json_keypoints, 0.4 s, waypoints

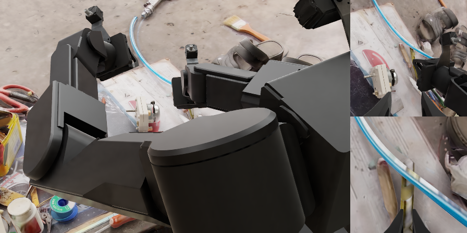R 626 -141 28, 51 -19 -84, -38 -93 -2, 9. L 629 13 191, 30 -68 -67, -50 -71 51, 31. Camera -296 421 945, 65 -37 -67, -49 -87 0
{"right": {"points": [564.5, -118.5, 128.2, 631.3, -127.8, 27.9, 620.5, -154.5, 27.3]}, "left": {"points": [593.2, 95.3, 271.3, 616.2, -4.8, 204.2, 641.3, 31.2, 178.5]}}

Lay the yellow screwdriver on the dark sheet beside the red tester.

{"right": {"points": [528.2, -106.2, 141.7, 592.3, -117.7, 40.2, 583.9, -139.4, 40.1]}, "left": {"points": [593.2, 95.3, 271.4, 616.3, -4.5, 204.0, 641.2, 31.0, 178.7]}}
